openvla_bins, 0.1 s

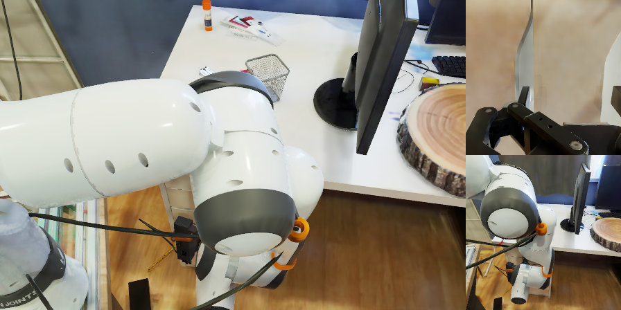R -35 96 1032, 1 -65 76, 2 -76 -65, 87. Camera 745, 0 -64 -77

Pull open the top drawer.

128 126 132 128 128 128 254
